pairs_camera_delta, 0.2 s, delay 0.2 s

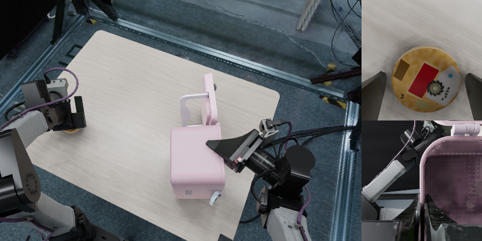R 79 57 632, -73 -57 38, 8 47 88, 3. L -375 6 877, -5 -13 99, 100 -9 4, 86. Camera 801, 0 -47 -88

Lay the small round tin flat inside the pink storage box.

R: position x=+4 y=-7 z=+1 rotation rx=-0.8 ry=+1.0 rz=+1.7 grip=-3 | L: position x=+1 y=+2 z=+2 rotation rx=+0.1 ry=+0.2 rz=+0.0 grip=+1
